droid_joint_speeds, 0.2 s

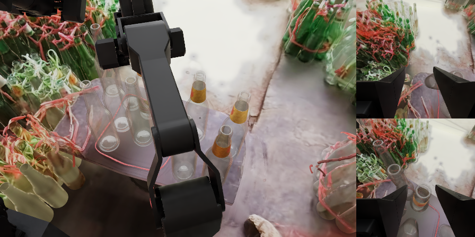R joints 31 109 106 -40 0 0, 455 39 251, 63 37 -68, 51 -86 0, 48. L joints 4 108 116 -54 0 -1, 501 263 282, 68 4 -73, 7 -100 1, 48. Camera -13 -195 696, 55 16 -82, 29 -96 0

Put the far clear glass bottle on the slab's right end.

[0.00, -0.02, -0.16, 0.13, 0.01, 0.01, 0.45, 0.00, 0.00, 0.00, 0.00, 0.00, 0.00, 0.45]
